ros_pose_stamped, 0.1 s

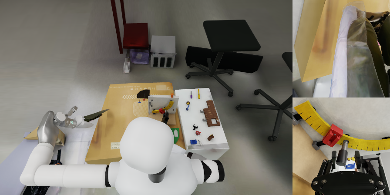R 481 -120 74, 96 -24 -17, 7 -37 93, 37. L 384 417 113, 19 -48 -86, 19 -84 51, 70. Camera -160 33 1250, 56 -1 -83, -4 -100 -1
right_pose: {position: {x: 0.4806, y: -0.1202, z: 0.0739}, orientation: {x: 0.674, y: 0.360, z: 0.478, w: 0.433}}
right_gripper: {position: 0.0372}
left_pose: {position: {x: 0.3837, y: 0.4174, z: 0.1130}, orientation: {x: 0.956, y: 0.120, z: 0.068, w: 0.259}}
left_gripper: {position: 0.0704}

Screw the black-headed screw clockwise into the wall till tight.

right_pose: {position: {x: 0.4801, y: -0.1202, z: 0.0729}, orientation: {x: 0.623, y: 0.411, z: 0.465, w: 0.476}}
right_gripper: {position: 0.0381}
left_pose: {position: {x: 0.3838, y: 0.4176, z: 0.1130}, orientation: {x: 0.956, y: 0.121, z: 0.068, w: 0.259}}
